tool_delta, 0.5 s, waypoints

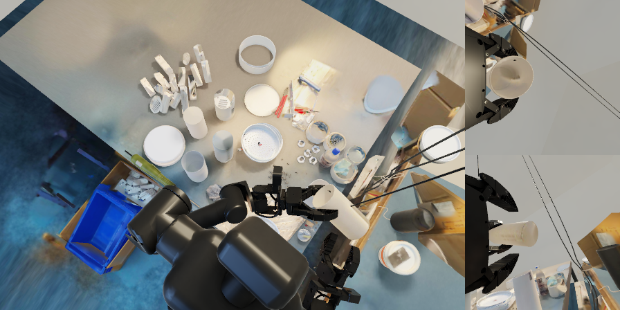R 364 987 29, 36 -29 89, -23 89 39, 105. L 326 930 130, 97 -25 -9, -22 -60 -77, 83. Camera 1280, 0 96 29, 100 0 0

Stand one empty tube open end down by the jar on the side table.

R500498502500500500500 L503504503498500501486
